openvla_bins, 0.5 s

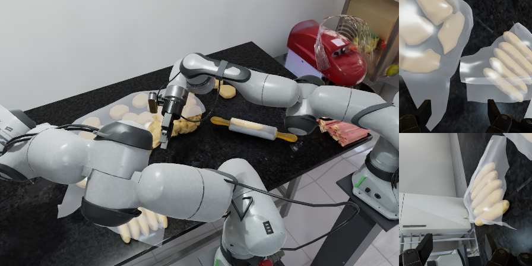R -132 41 1204, -21 91 -36, -5 35 93, 70. L -441 151 1122, 44 62 65, 81 5 -59, 75. Camera 1057, 0 -70 -72

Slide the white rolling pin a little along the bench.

128 128 128 128 128 128 203 121 108 95 123 118 133 255
